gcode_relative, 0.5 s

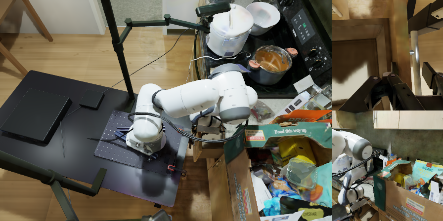R 255 172 282, -9 -31 -95, -98 -15 14, 41. Camera 161 -354 1513, -12 47 -88, 97 24 0

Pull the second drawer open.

G91 G1 X-9.7 Y-1.8 Z1.3 A-0.8 B3.5 C0.1 S40.4
